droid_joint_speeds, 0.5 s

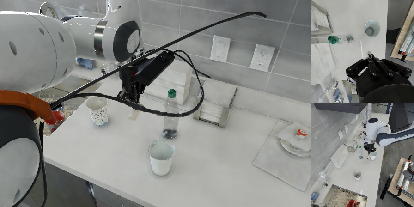R joints 1 -4 23 -114 -2 112 -76, 503 212 405, 2 -4 -100, -98 -18 -1, 6. Camera 91 -242 950, 56 50 -66, 67 -74 0

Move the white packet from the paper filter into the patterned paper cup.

[0.13, 0.20, 0.11, 0.22, -0.14, -0.08, 0.42, 1.00]
